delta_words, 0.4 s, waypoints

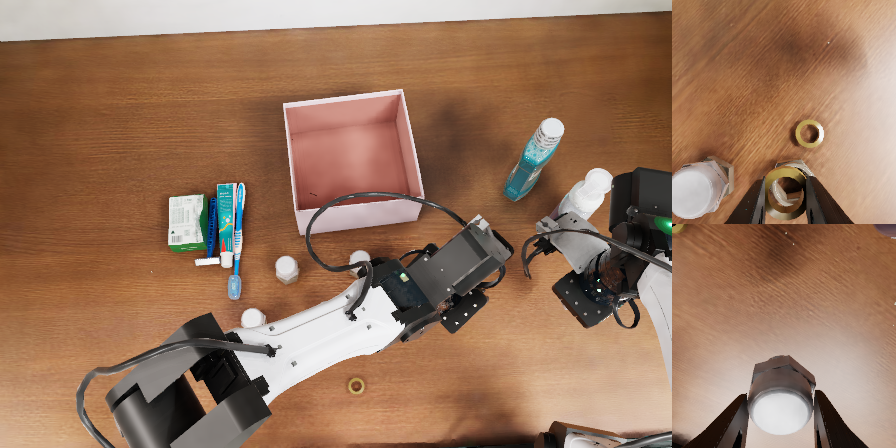R 309 790 211, 1 100 3, 81 -3 58, 31. L 154 808 238, 42 84 35, 65 -1 -76, 19. Camera 894, -2 93 37, 100 2 0

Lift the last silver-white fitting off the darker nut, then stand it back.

R right 1 up 1 tipaway 0 close 11 L left 1 down 30 near 11 tipnear 1 cw 2 tipleft 2 close 11
